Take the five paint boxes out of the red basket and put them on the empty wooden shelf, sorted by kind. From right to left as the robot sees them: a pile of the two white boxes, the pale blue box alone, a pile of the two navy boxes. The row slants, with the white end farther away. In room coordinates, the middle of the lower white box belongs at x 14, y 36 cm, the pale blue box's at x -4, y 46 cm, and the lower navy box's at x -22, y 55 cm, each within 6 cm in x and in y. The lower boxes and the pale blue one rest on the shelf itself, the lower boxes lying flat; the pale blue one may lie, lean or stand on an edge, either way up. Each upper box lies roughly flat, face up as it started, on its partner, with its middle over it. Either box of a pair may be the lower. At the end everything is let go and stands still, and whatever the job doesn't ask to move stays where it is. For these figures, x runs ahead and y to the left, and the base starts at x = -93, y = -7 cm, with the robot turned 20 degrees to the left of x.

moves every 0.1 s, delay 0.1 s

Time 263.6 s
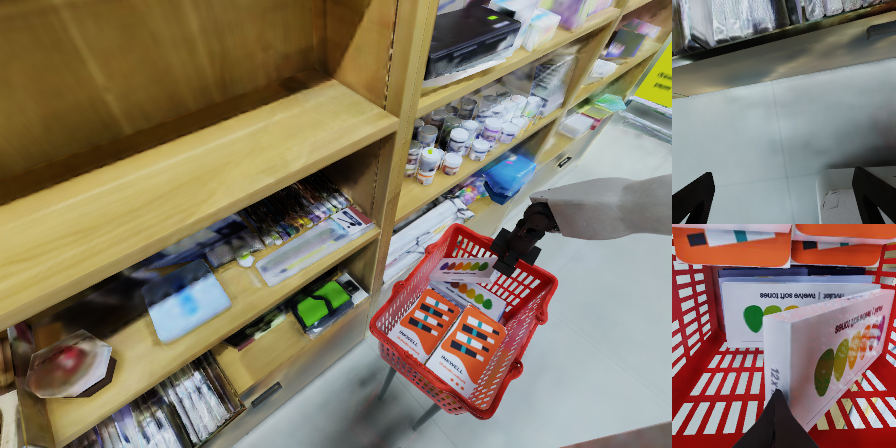C551 R606687374491600497424495565000e657562309 L425733242467587536586512549083e501642141 E466550

R470479528502501503500
R471485525501500502500
R474493520500500501500
R476497520500500500500
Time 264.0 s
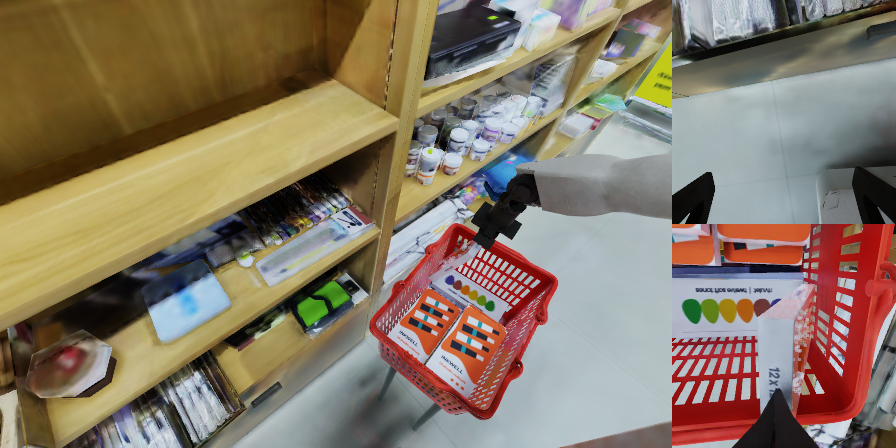C551 R591678387484599502425487565000e654566311 L425733242467587536586512549083e501642141 E466550

R480500518500501500500
R482502517501501500500
R489504512
R493504510500500499500
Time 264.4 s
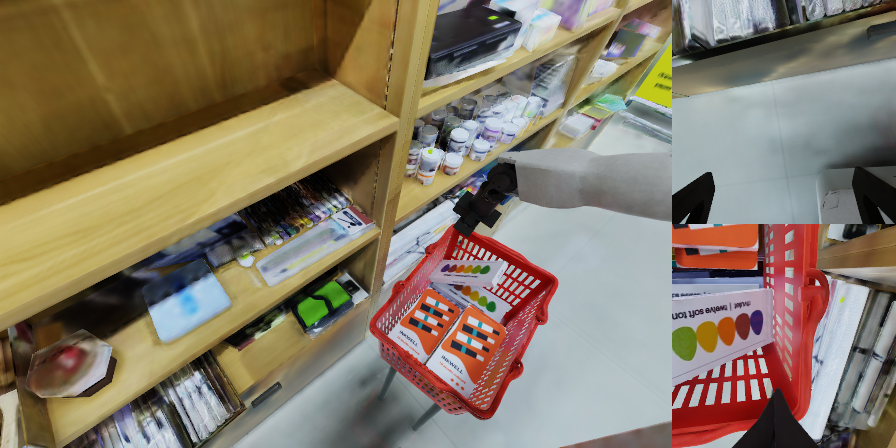C551 R582677394481598504426484565000e650573314 L425733242467587536586512549083e501642141 E466550

R500505505
R505505501
R507494498500500498500
R507484496
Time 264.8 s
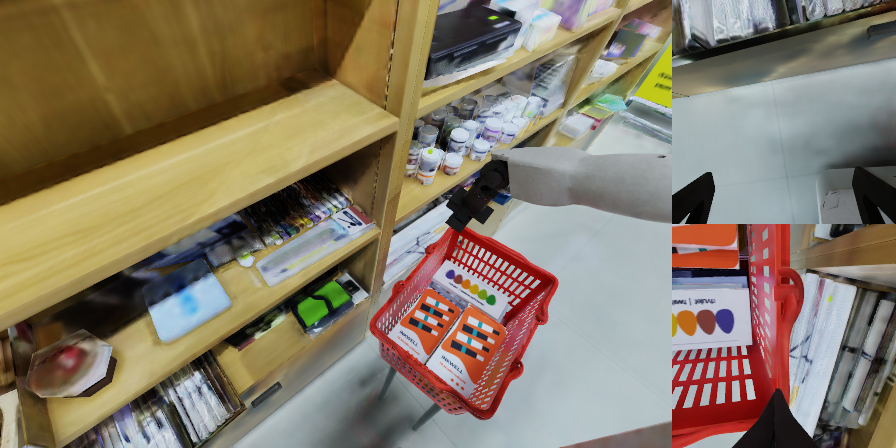C551 R579677396480598505426482565000e649575315 L425733242467587536586512549083e501642141 E466550

R509483497501500499532
R512487500502501500532
R513497498501501501540
R511503497501501501538
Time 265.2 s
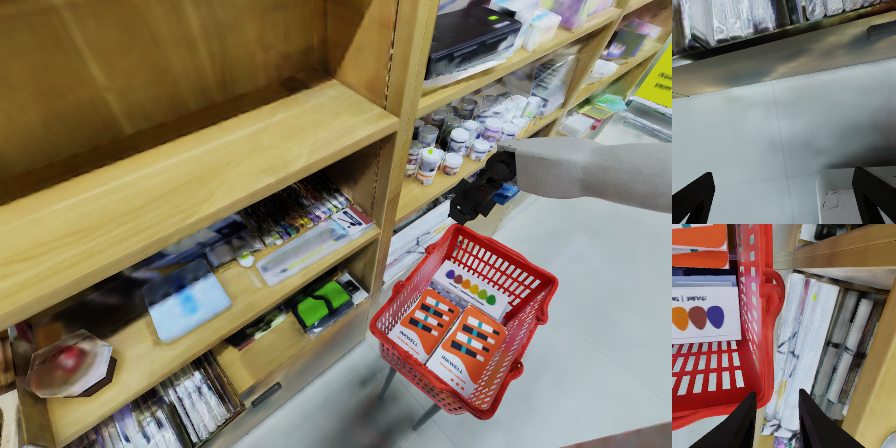C551 R578669398476596510427475563038e651570314 L425733242467587536586512549083e501642141 E466550

R511507495500501499526
R510507494498500497510
R511507495498500497500
R510506496498501497500
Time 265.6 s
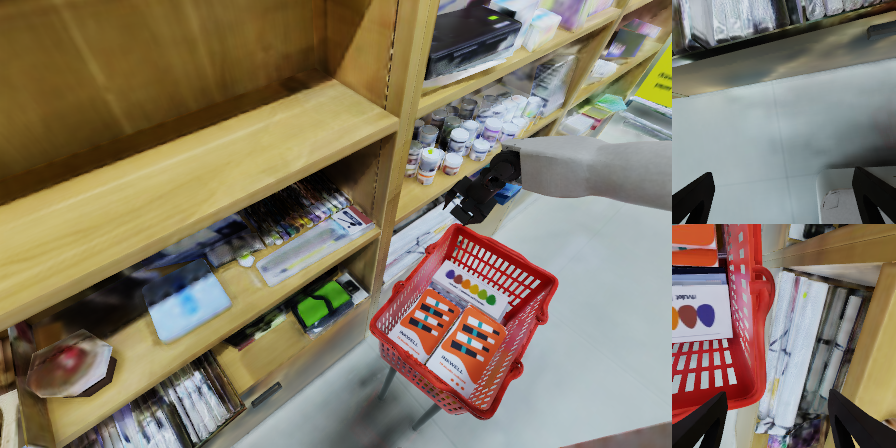C551 R578668398474596512427472563063e652569313 L425733242467587536586512549083e501642141 E466550

R510506495498501497500
R507505496
R505503498
R503501500
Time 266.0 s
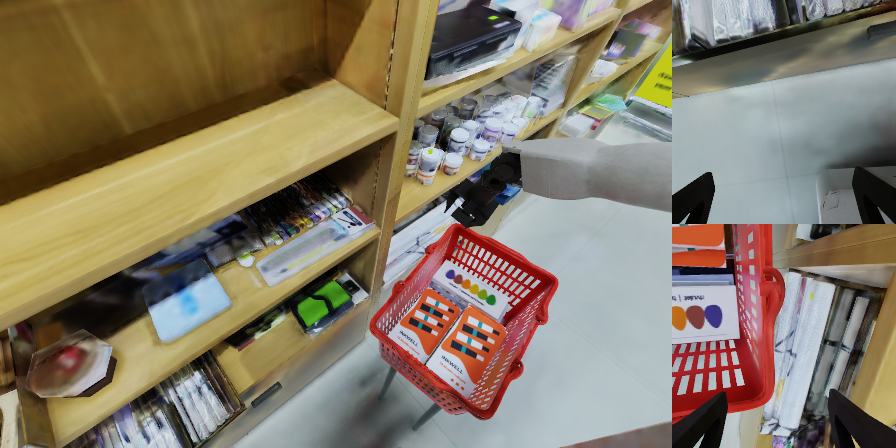C551 R579670396475596510427475563063e652569313 L425733242467587536586512549083e501642141 E466550

R502500500
hold
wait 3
R487497500
R474493501
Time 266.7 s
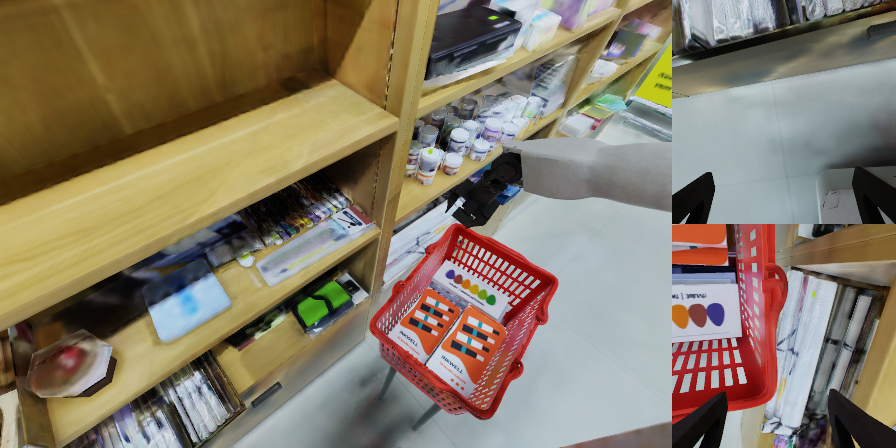C551 R581670396477597510427477565063e651570314 L425733242467587536586512549083e501642141 E466550

R475502502
R479511502
R493519501
R499523500
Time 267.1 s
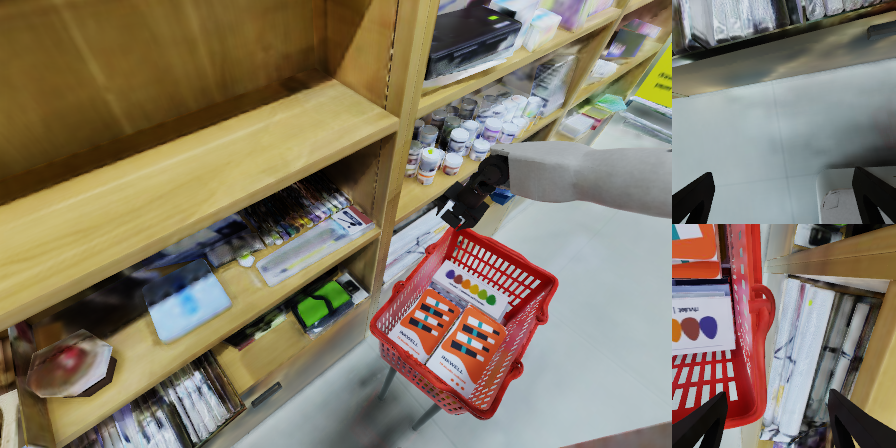C551 R574673396476597509427476564063e649574315 L425733242467587536586512549083e501642141 E466550

R503518496501499500495
R505513492500499500495
R520509480500499500490
R533505471500500500490
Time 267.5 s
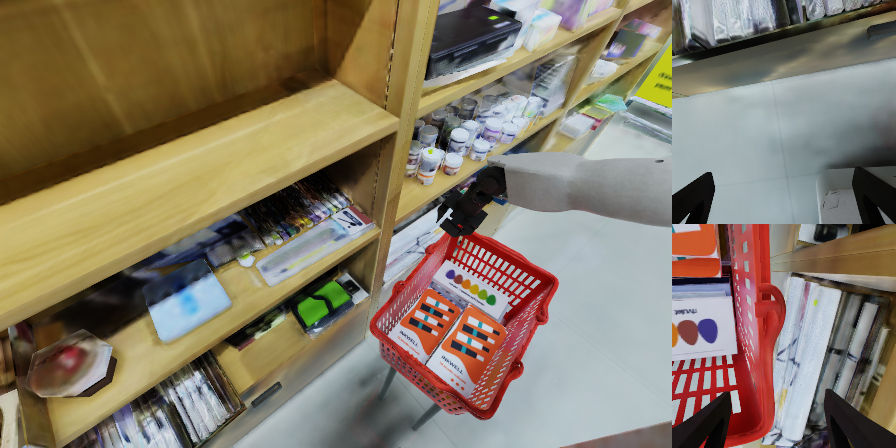C551 R576679394475596511427474564055e650574313 L425733242467587536586512550083e501642141 E466550

R536503473500500498490
R528502482500500499490
R513501491500500500490
R503500494500500500490
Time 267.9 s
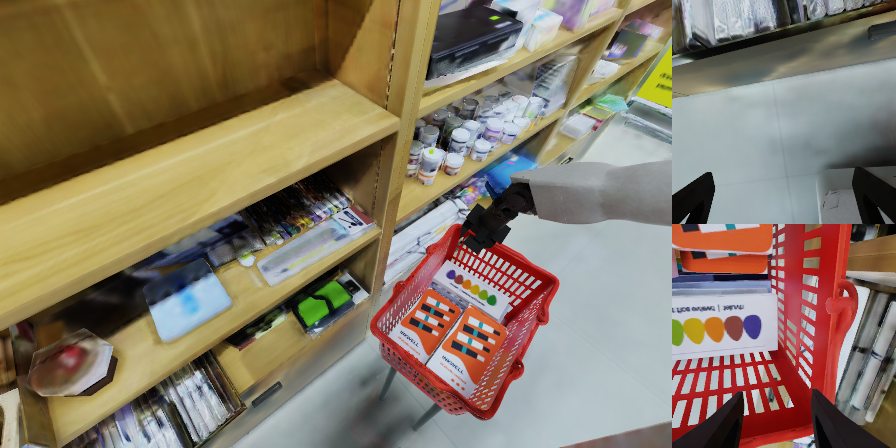C551 R589681384478597510427477564038e655565310 L425733242467587536586512549083e501642141 E466550

R498499498500500501490
R498499500500499501490
R499500501500499501490
R499500501501500501490
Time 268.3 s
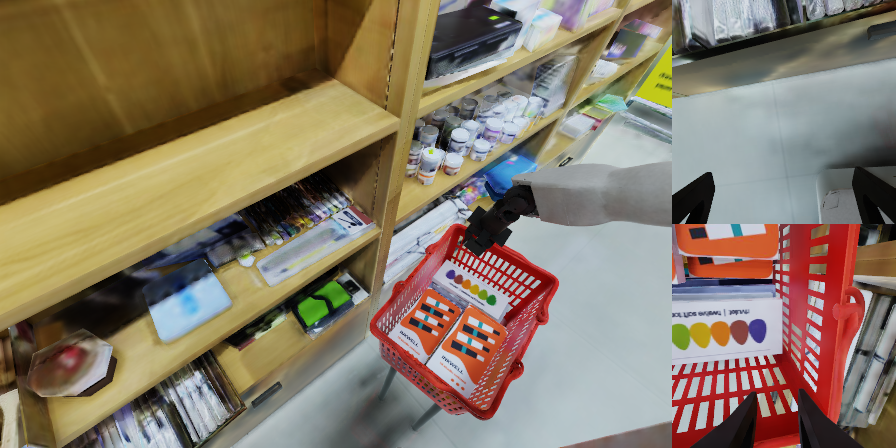C551 R588681383477597509427477564022e656564310 L425733242467587536586512549083e501642141 E466550

R498499501501500501490
R498499501500500500491
R500499500500500500493
R499500500500500500495
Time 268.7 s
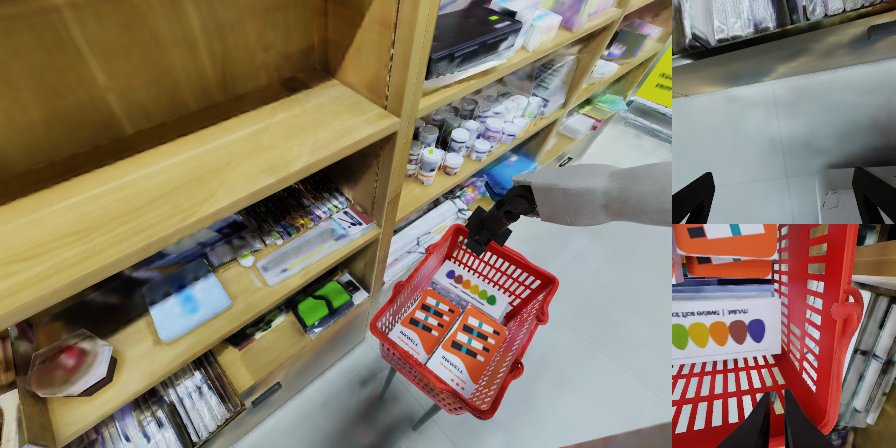C551 R588681384477597509427476564004e656564310 L425733242467587536586512549083e501642141 E466550

hold
hold
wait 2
R515501492496500498500
R530503484492500495500
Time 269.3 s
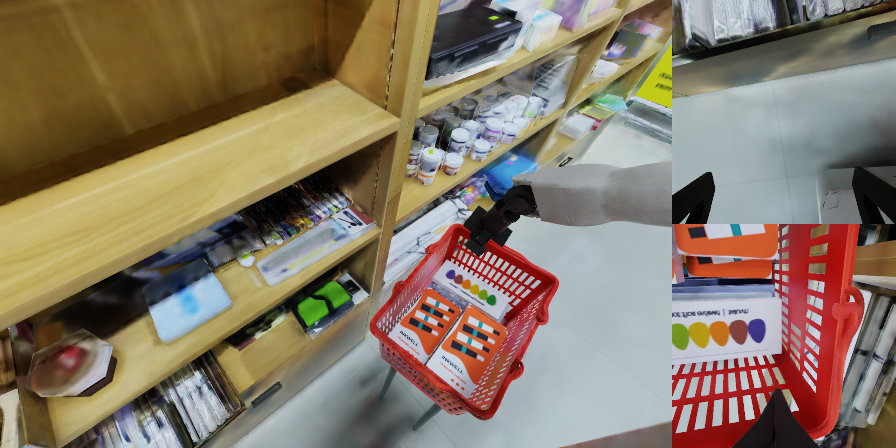C551 R588681383477597508427477564000e656563310 L425733242467587536586512549083e501642141 E466550

R541503481490499493500
R545504482490500492500
R543504480490500493500
R540504480490500493500
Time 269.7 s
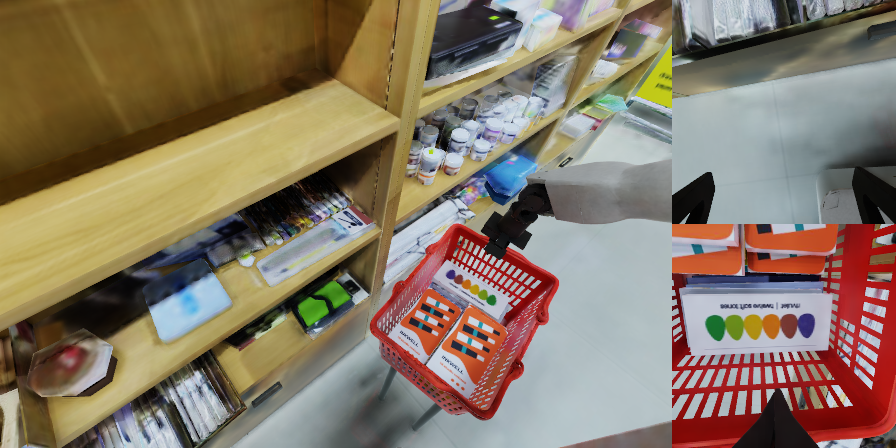C551 R604683376486599494425493565000e658560309 L425733242467587536586512549083e501642141 E466550

R525502488494500496500
R509500497
hold
hold
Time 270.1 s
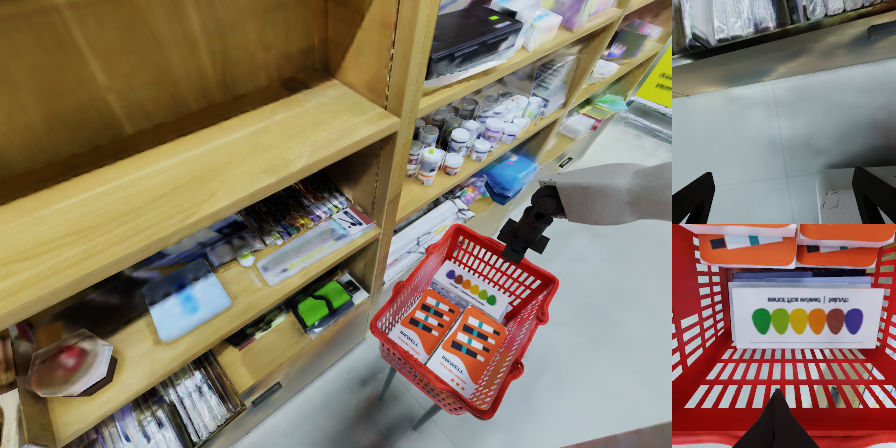C551 R611684372491599489425501566000e658559308 L425733242467587536586512549083e501642141 E466550

hold
R509515489497500495500
R518531479494500489500
R520540475493499486500
R518544470492499487500
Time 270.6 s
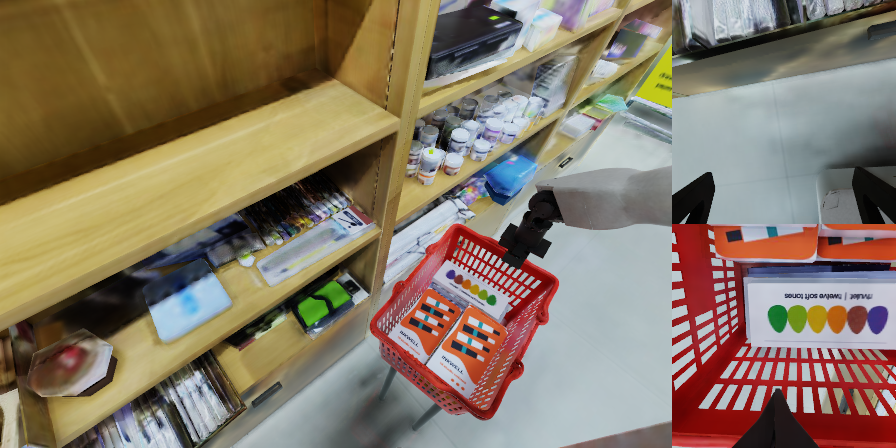C551 R617691368502599483425513565000e657564309 L425733242467587536586512549083e501642141 E466550

R515544474492500488500
R514543478493500489500
R508547487496500494500
R501551492
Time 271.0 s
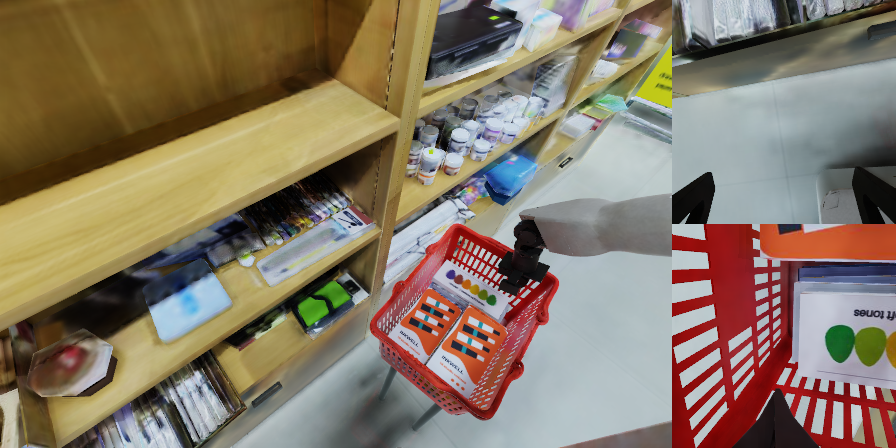C551 R624708359517595475428529563000e653577308 L425733242467587536586512549083e501642141 E466550

R498539497
R496526497
R497517500
R501516502
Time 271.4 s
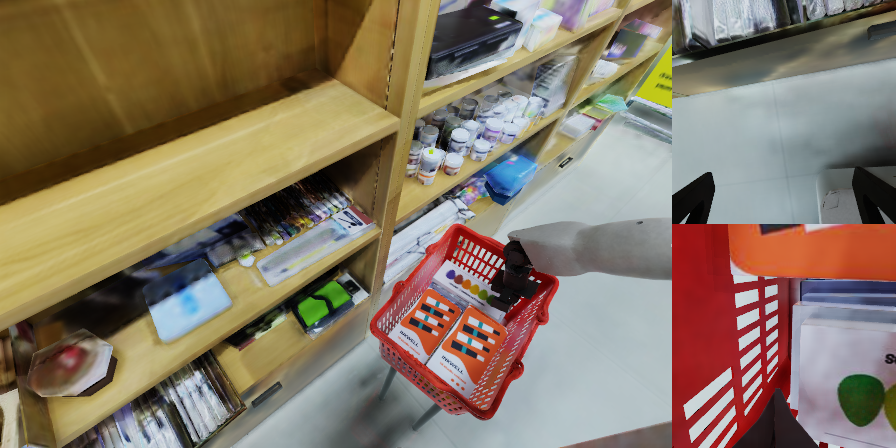C551 R624722357517595473428531563000e649588308 L425733242467587536586512549083e501642141 E466550

R499515502
R497514502
R491509504
R487504509
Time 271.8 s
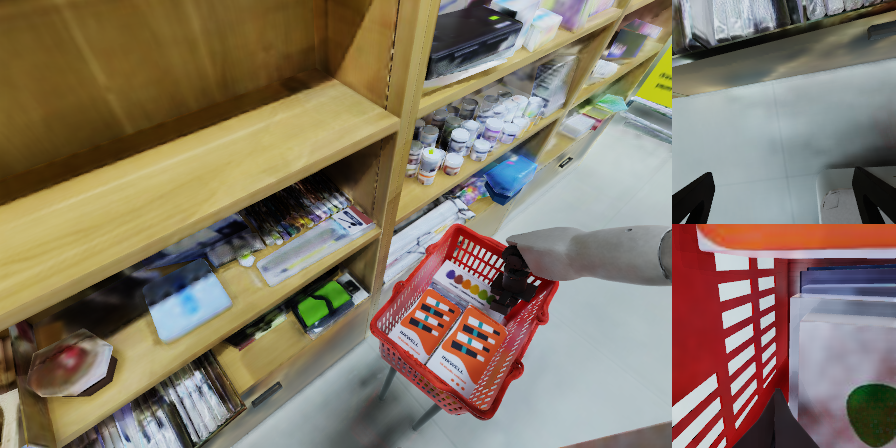C551 R624726357517595473429531563000e646592308 L425733242467587536586512549083e501642141 E466550

R491501507
R497500503
R505500496
R511500491
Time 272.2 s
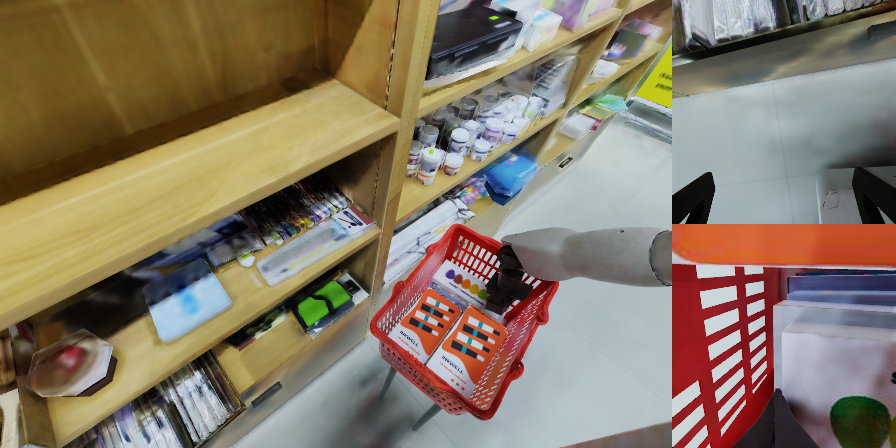C551 R623727358517595473429531563000e646594308 L425733242467587536586512549083e501642141 E466550

R510503493
R510507495
R503510499
R498512500
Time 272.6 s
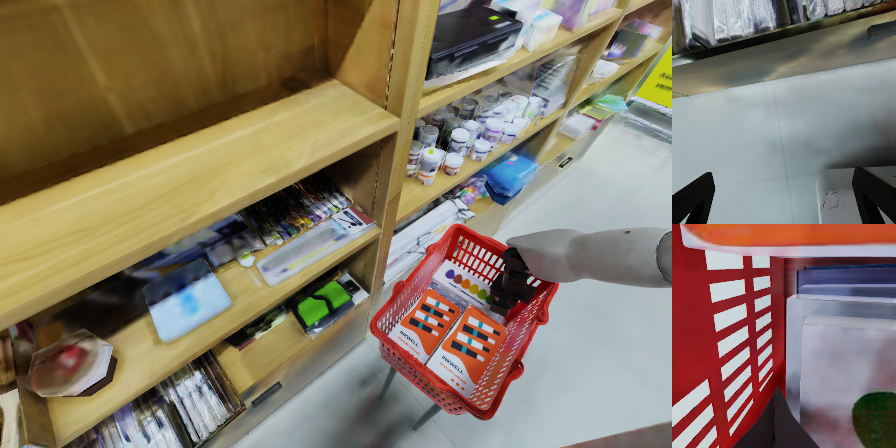C551 R626728358517595474429530564000e647593307 L425733242467587536586512549083e501642141 E466550

R493509502503499503500
R491505504507499507500
R490502506509500511500
R490501506510500512500e511492492
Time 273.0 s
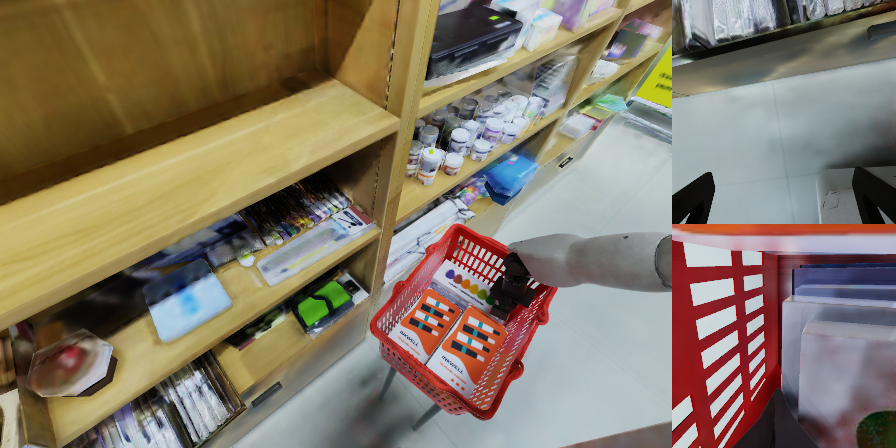C551 R626731357511597480426521564000e647593306 L425733242467587536586512549083e501642141 E466550

R491500506510500511500
R491501504509500511500
R493501502507500509500
R492500503507500509500
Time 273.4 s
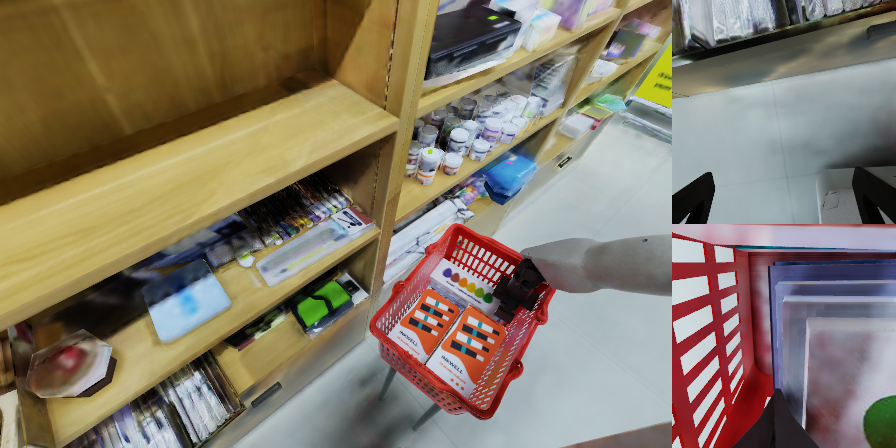C551 R623731360497600492424503565000e651590304 L425733242467587536586512549083e501642141 E466550

R492500504507500508500
R491499505505500506500
R492500503502500503500
R492500504
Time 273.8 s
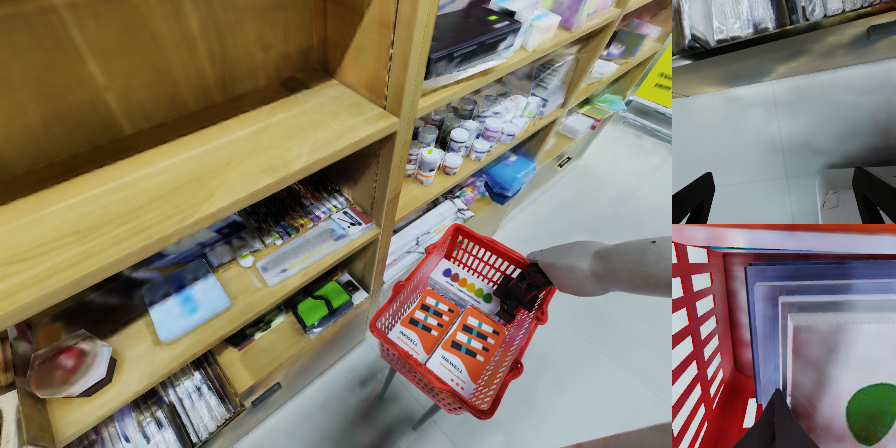C551 R622731361490600499425494565000e652588303 L425733242467587536586512549083e501642141 E466550

R495498502
R499497498
R498491499
R495485500
R492487504
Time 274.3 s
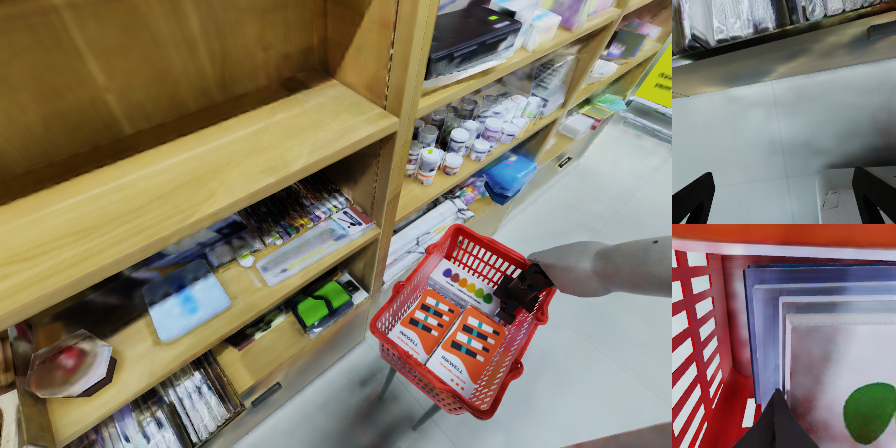C551 R621729360489599499425493565000e653587303 L425733242467587536586512549083e501642141 E466550

R491493509
R494498507
R494500505
R494499504
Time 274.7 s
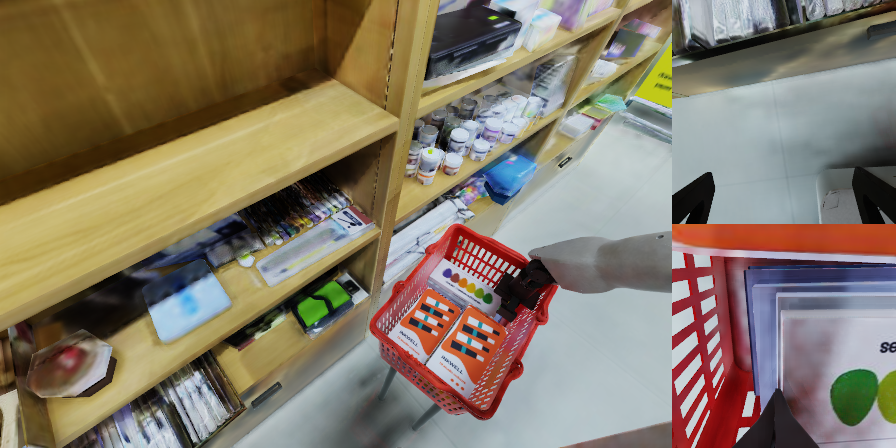C551 R621727361490599498425494565000e654585304 L425733242467587536586512549083e501642141 E466550

R495499504
R495499504
R495499504
R495499503
R496499503
R496499503
R497499502
R497499502
R497499502
R497499502
R498499502
R498494502499500499500
R498488502497500496500
R496478504499500499500
R495472506503500504500
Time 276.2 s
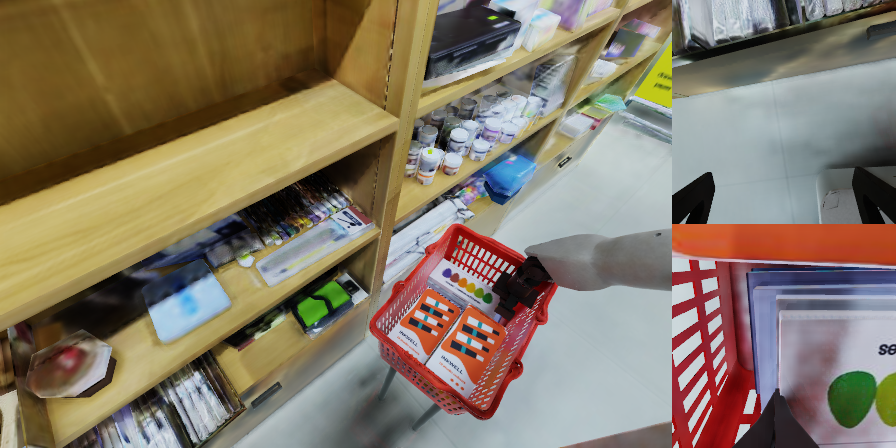C551 R620724361494600495424498565000e654582304 L425733242467587536586512549083e501642141 E466550

R495466509503501504500
R495463509
R492459511
R490457512
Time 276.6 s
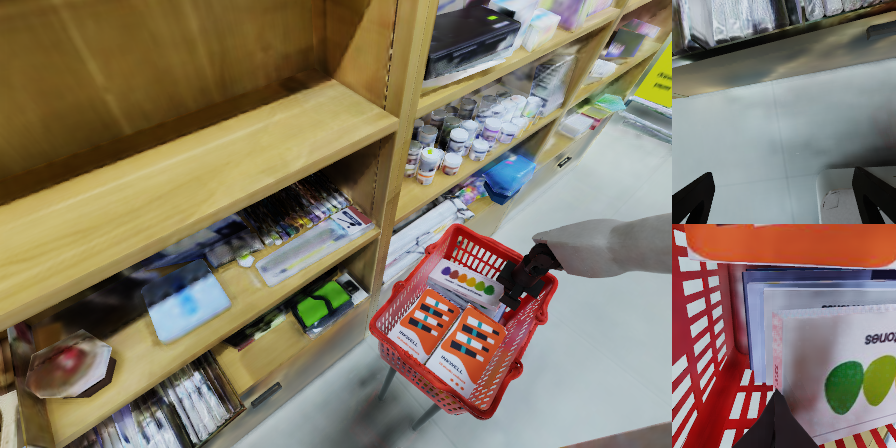C551 R618711363491600497424495565000e657572306 L425733242467587536586512549083e501642141 E466550

R486455517
R483455520
R488472514
R495489508
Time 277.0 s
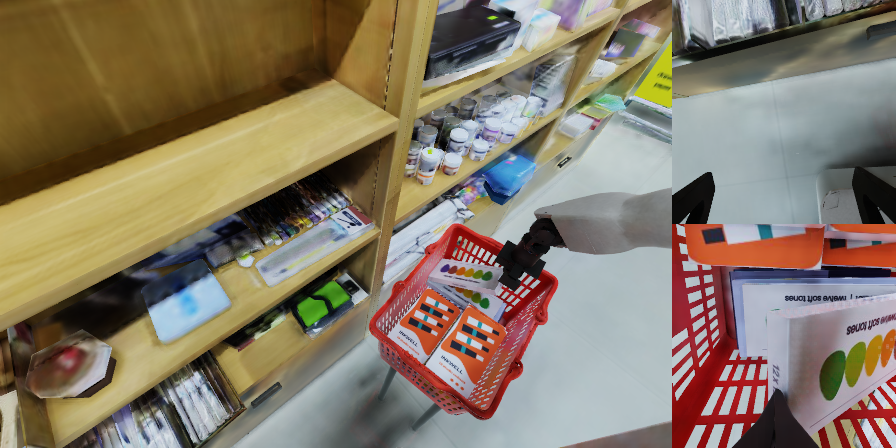C551 R612695369490599497424494565000e658563307 L425733242467587536586512549083e501642141 E466550

hold
R501503499
R501503499
R501502499
R501502499
R501502499
R495491505501501501500
R489481510
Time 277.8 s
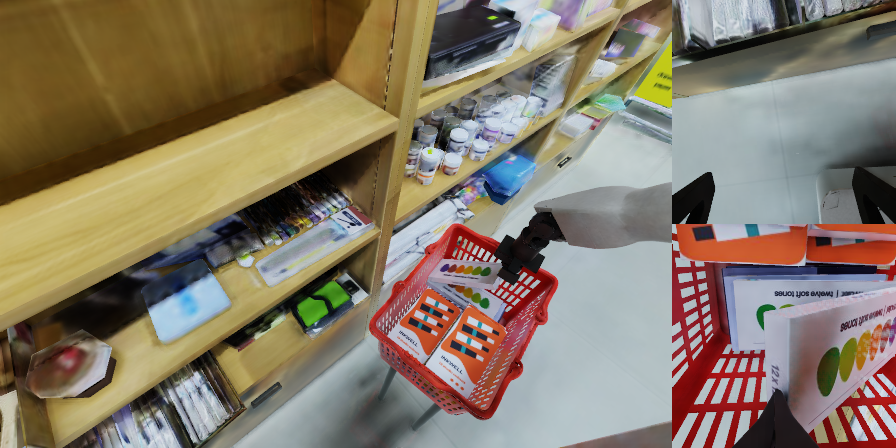C551 R611695369490599498424494565000e658562308 L425733242467587536586512549083e501642141 E466550

R480472519502500501500
R474469526
R471474527501501502500
R471481525
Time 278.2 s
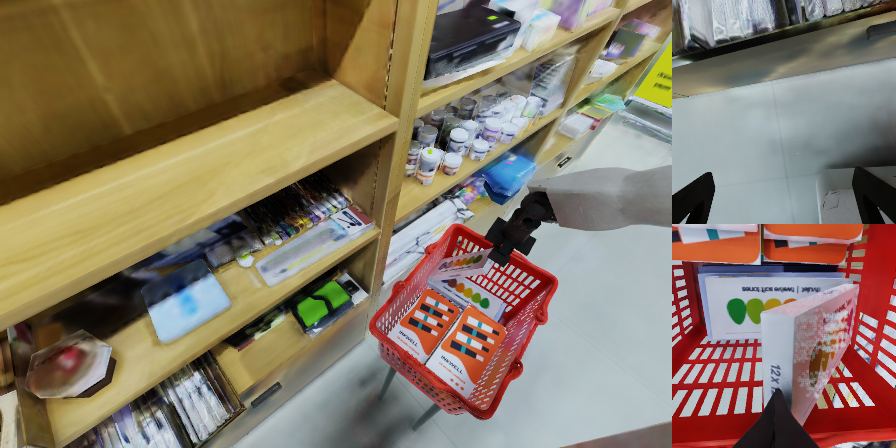C551 R600682380487599501424490565000e657562309 L425733242467587536586512549083e501642141 E466550

R473490521500500500500
R475494520500500500500
R478499518500501500500
R481502517500501500500
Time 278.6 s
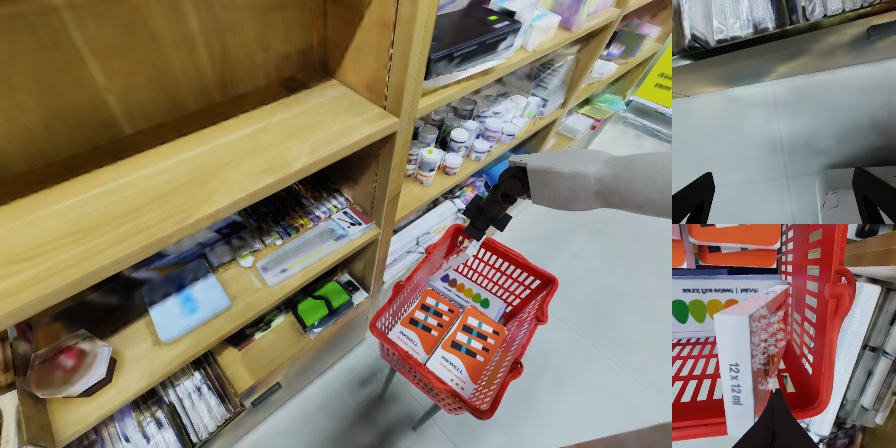C551 R586676390482598503425484565000e653570312 L425733242467587536586512549083e501642141 E466550

R488505512
R492506507500500499500
R500506503
R505506498
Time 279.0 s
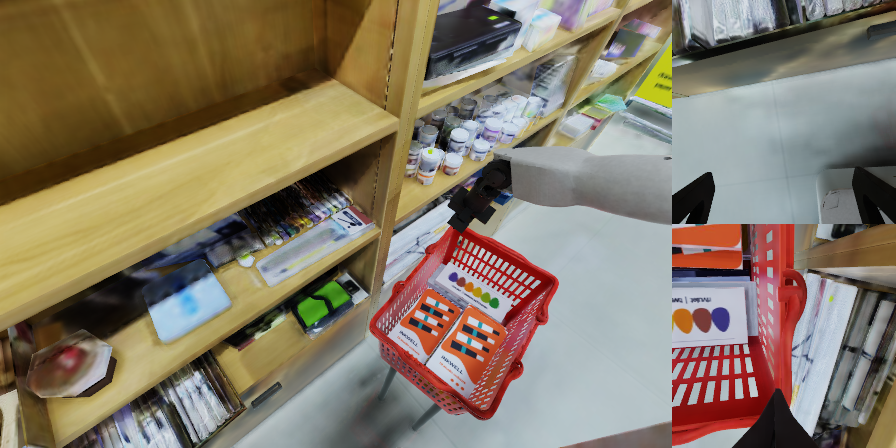C551 R579676395480598505426482564000e650576313 L425733242467587536586512549083e501642141 E466550

R509497496499500498500
R509488495
R511487495500500499532
R513490496501501500532
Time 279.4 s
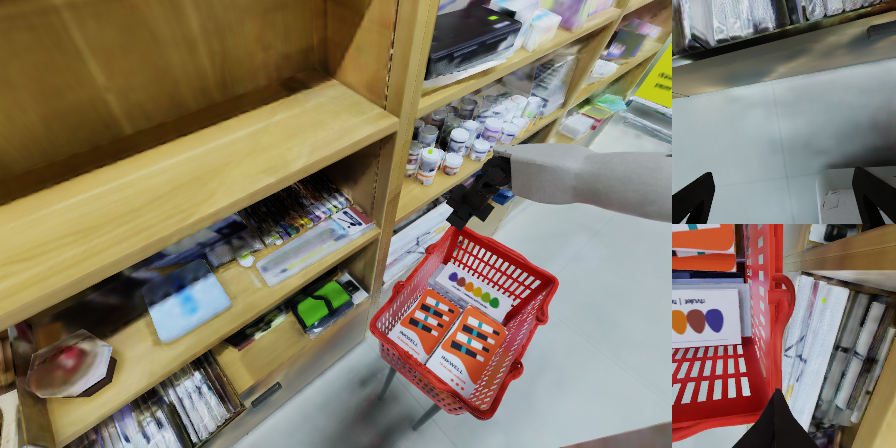C551 R578671396478597507426479563011e650574313 L425733242467587536586512549083e501642141 E466550

R513499495501501500540
R513506493501500500536
R512509493500500499524
R512509491498500497509
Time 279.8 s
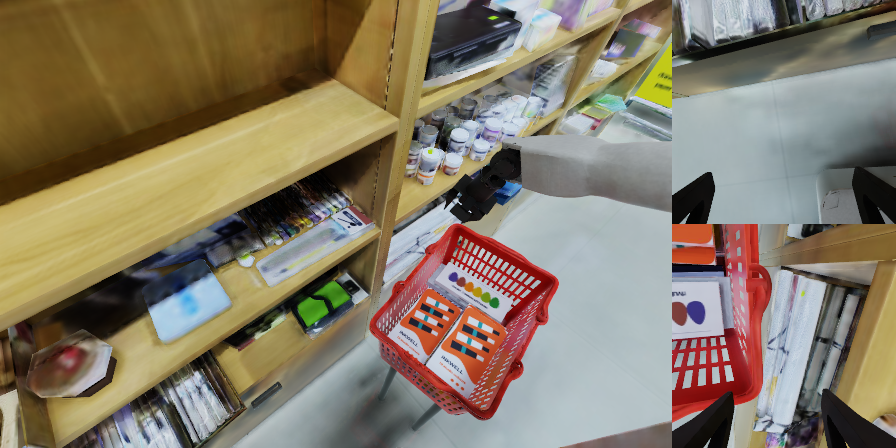C551 R578668398473595513427471562062e652570313 L425733242467587536586512549083e501642141 E466550

R512508492497501496500
R512507493498501497500
R512507494498501497500
R509506495498500497500
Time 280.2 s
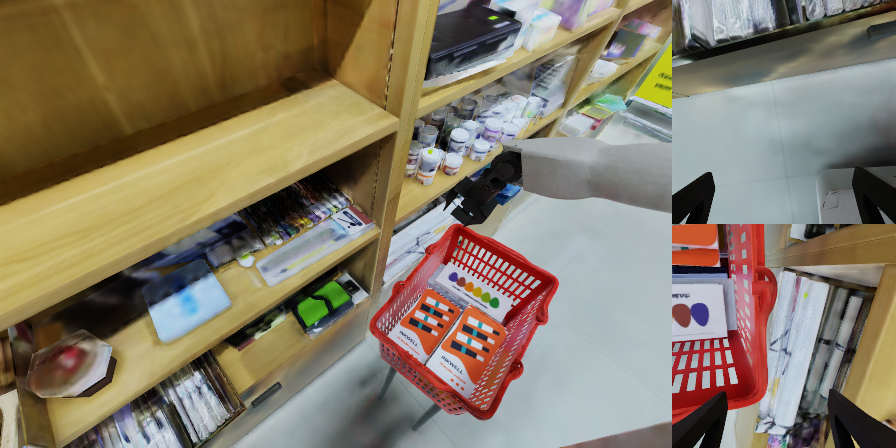C551 R579669397474596511427473563063e653570313 L425733242467587536586512549083e501642141 E466550

R504503498
R501502499
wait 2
R520508483496500496495
R539516465492500491495
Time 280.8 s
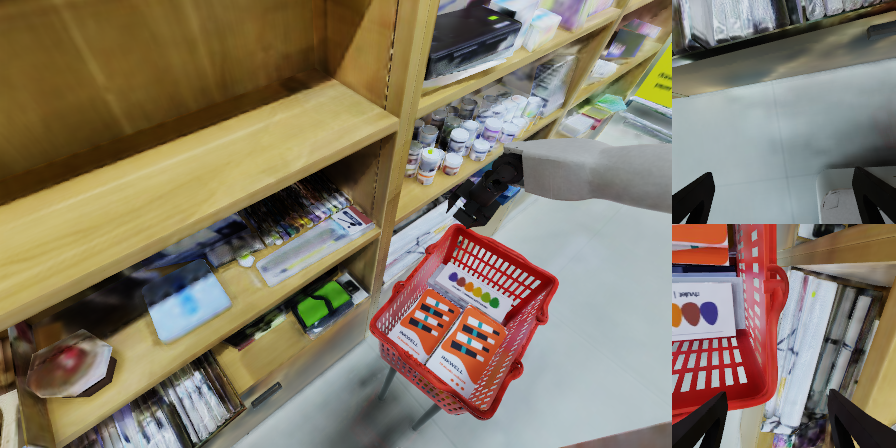C551 R581670395476597509427476563062e654567312 L425733242467587536586512549083e501642141 E466550

R554521455490500488490
R553519457491501488490
R549522460490501488490
R546527461490500488490
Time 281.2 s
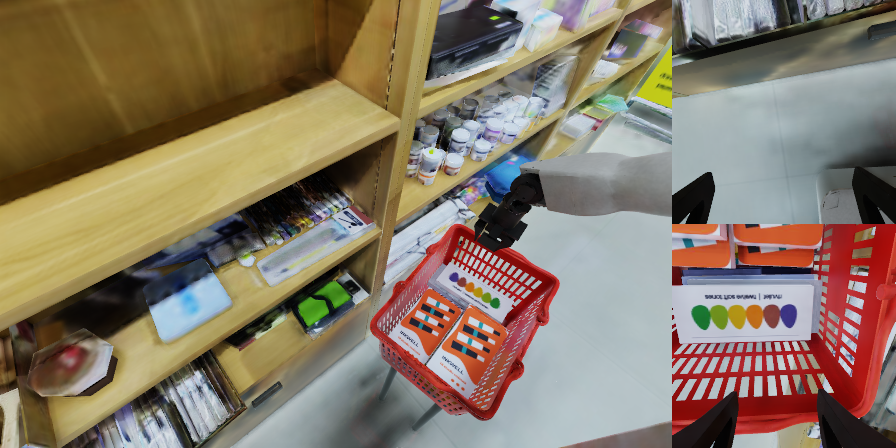C551 R603679377494600495425498566046e657562309 L425733242467587536586512549083e501642141 E466550

R539537464490500489490
R537545465489500488490
R531551469489500489490
R527554468489500490490
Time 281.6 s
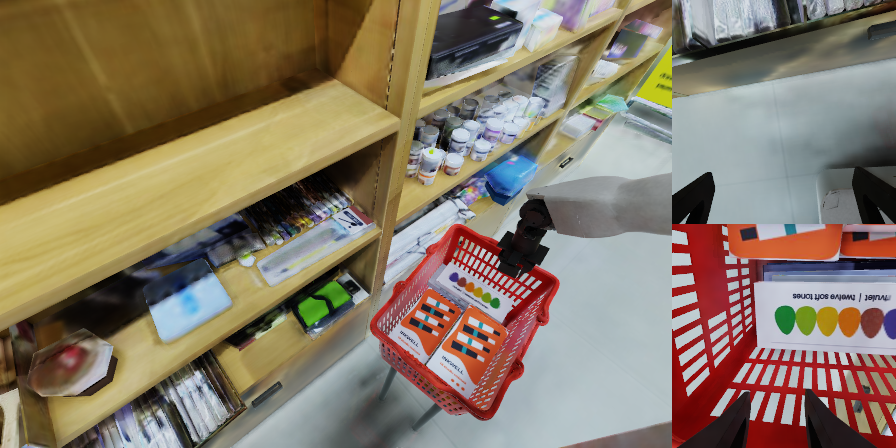C551 R619695364511598481427521565030e656568308 L425733242467587536586512549083e501642141 E466550

R519560475493500494490
R513564481496500497490
R503548489498500499490
R495530494499500501491
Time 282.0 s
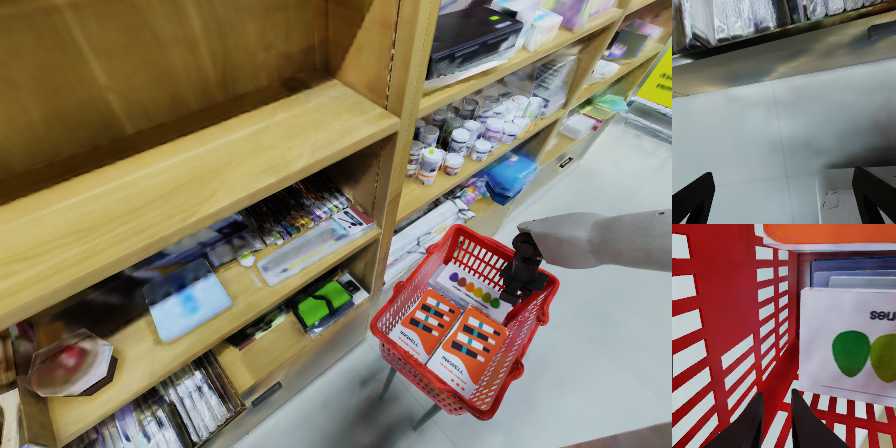C551 R627718356519595474429532563013e652584306 L425733242467587536586512549083e501642141 E466550

R494518499500500501493
R499514504501500500495
R498513505
R495513504e493517496
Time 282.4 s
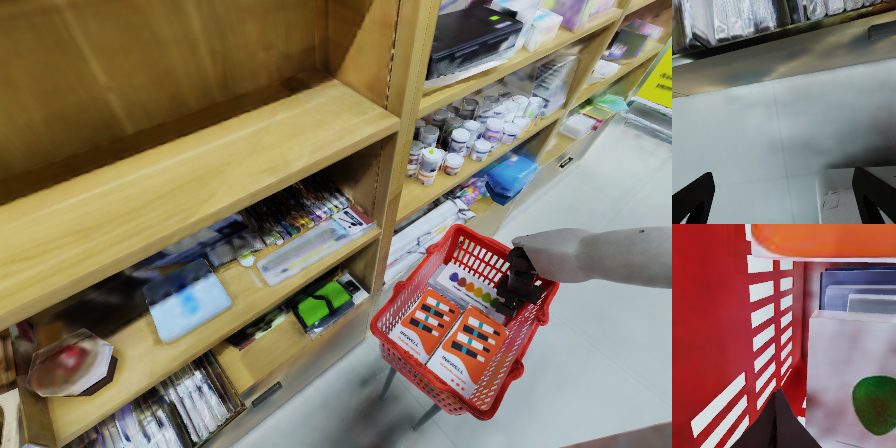C551 R628724355519594473429532563000e650591305 L425733242467587536586512549083e501642141 E466550

R488509505505500507500e500507494
R486505506509500512500
R492503503510499513500
R496501503510500512500
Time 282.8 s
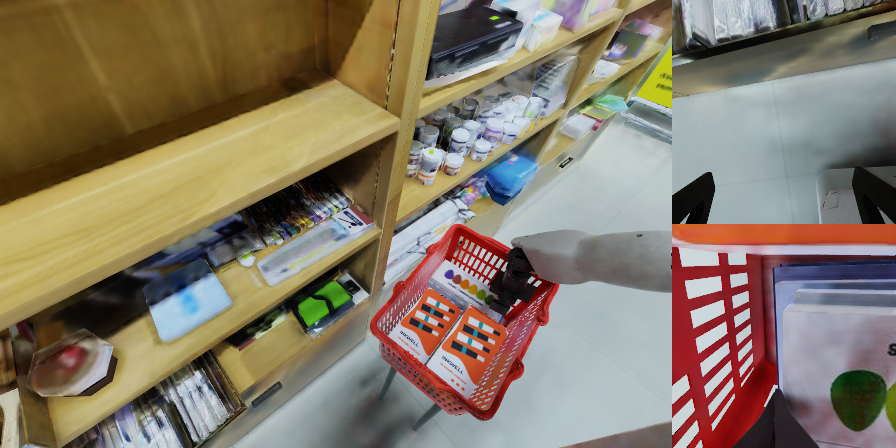C551 R623727360506599485426515565000e651591304 L425733242467587536586512549083e501642141 E466550

R495500502509500511500
R495500501508500510500
R494499503505500507500
R493499504504500505500
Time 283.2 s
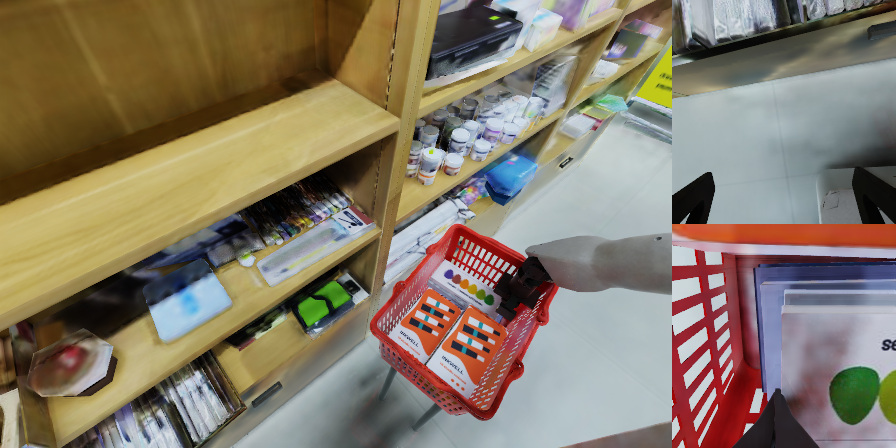C551 R622727360494600495425498566000e654587302 L425733242467587536586512549083e501642141 E466550

R492499505502500503500
R490499507
R492499506
R493500503
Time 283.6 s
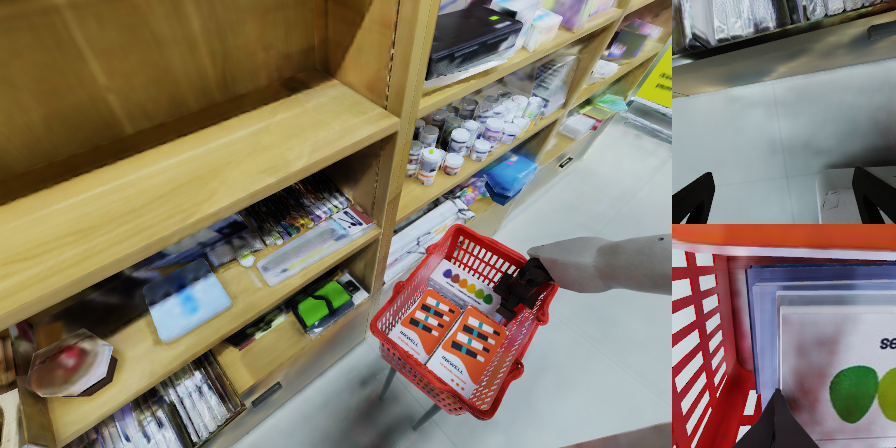C551 R621727361492600496425497566000e654587302 L425733242467587536586512549083e501642141 E466550

R493500503
R494500503
R495499503
R496499502
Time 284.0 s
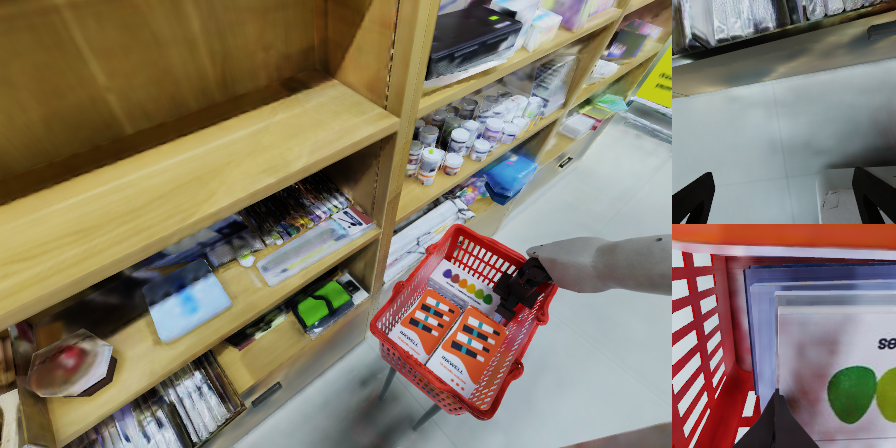C551 R621727361492600496425497566000e654588302 L425733242467587536586512549083e501642141 E466550

R497499502
R497499501
R497499501
R498499501
R498499501
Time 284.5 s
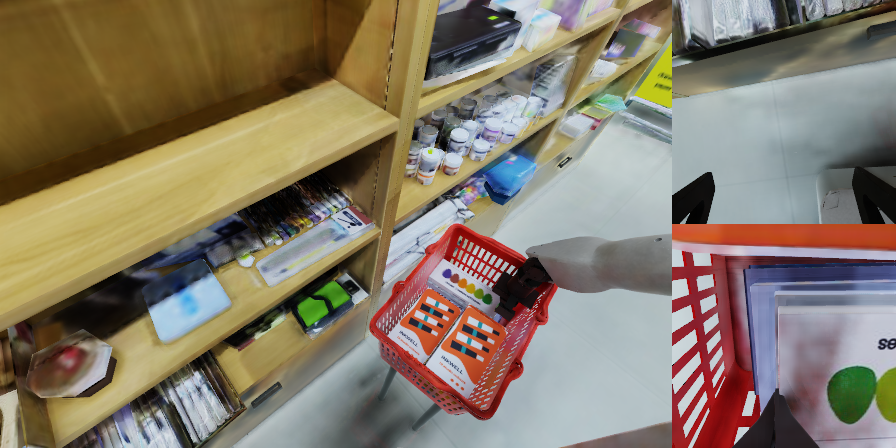C551 R621727361492600496425496566000e654587302 L425733242467587536586512549083e501642141 E466550

R498499501
R498500501
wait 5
R499494501499500499500
R500489501
R499479503
R497472505501500501500
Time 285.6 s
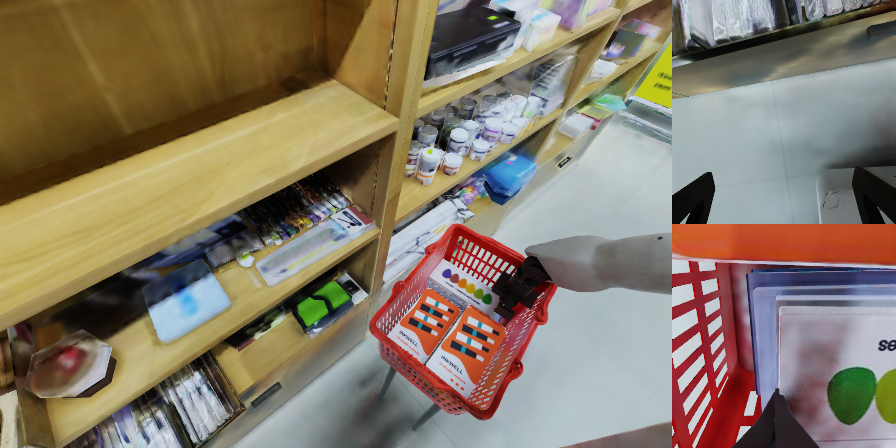C551 R620725361493600495425498566000e654584303 L425733242467587536586512549083e501642141 E466550

R497465508
R496463509
R494459511501500501500
R492457513
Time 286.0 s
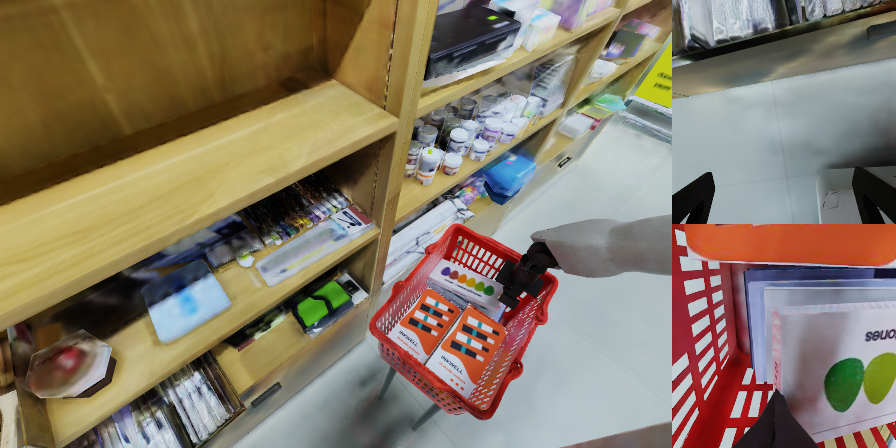C551 R618711363492600496424497565000e657573305 L425733242467587536586512549083e501642141 E466550

R488456517502500501500
R485457520
R481461523
R478466524502501501500
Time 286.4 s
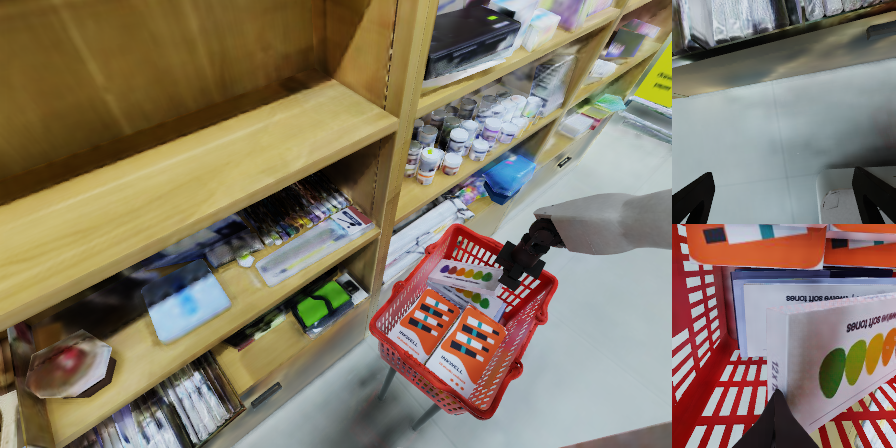C551 R611695369491600496424496565000e658564307 L425733242467587536586512549083e501642141 E466550

R477472524503501502500
R476476524503501502500
R485487516
R495498505
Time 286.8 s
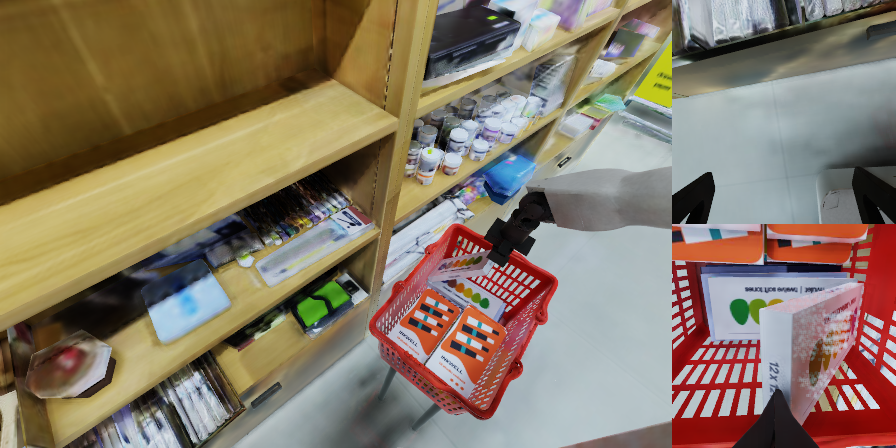C551 R601683379488599500424491565000e657562309 L425733242467587536586512549083e501642141 E466550

R505507496
R509509492498501498500
R509509492498501498500
R509508492498500498500
